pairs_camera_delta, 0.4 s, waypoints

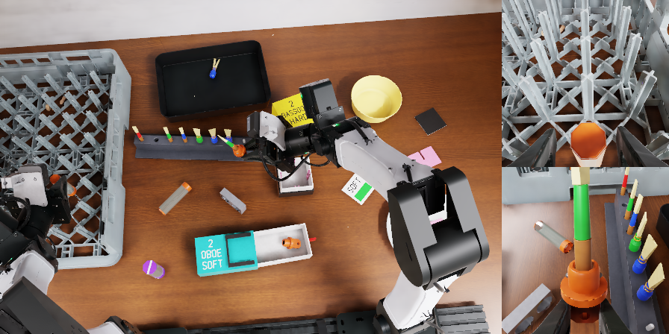R -6 -30 856, -87 18 45, 0 -93 37, 19. L -408 32 860, -5 -64 77, 100 -5 3, 39. Camera 915, -1 -36 -93

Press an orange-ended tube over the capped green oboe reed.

R: position x=+0 y=+0 z=+0 grip=-4 | L: position x=+1 y=+2 z=+12 rotation rx=-1.1 ry=+1.0 rz=-0.7 grip=-1
